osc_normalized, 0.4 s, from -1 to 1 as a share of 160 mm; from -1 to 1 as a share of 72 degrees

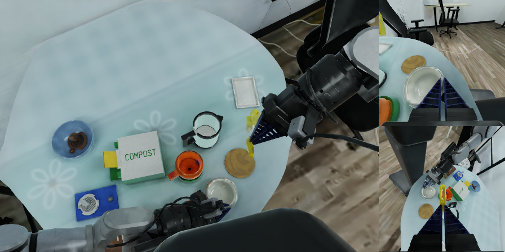R 310 -181 288, -25 67 -70, 64 66 40, 7. L 198 -118 53, 6 -89 -46, -100 -7 0, 9. Camera 148 7 867, 37 -9 -92, -23 -97 0

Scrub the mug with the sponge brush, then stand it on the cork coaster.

[0.202, -0.294, -0.510, -0.231, -0.271, 0.219, 1.00, 0.000, 0.000, 0.000, 0.000, 0.000, 0.000, 1.00]
